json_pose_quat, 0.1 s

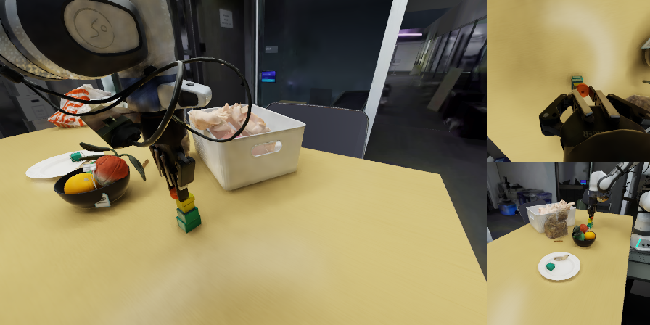R 398 -67 104, 2 0 -100, 32 95 0, 35. Camera 153 -347 341, 79 40 -46, 44 -90 -2
{"arm": {"position": [0.398, -0.067, 0.104], "rotation": [0.010, 0.163, 0.987, 0.000], "gripper": 0.035}}

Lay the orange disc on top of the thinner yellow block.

{"arm": {"position": [0.404, -0.074, 0.102], "rotation": [0.012, 0.146, 0.989, -0.004], "gripper": 0.000}}
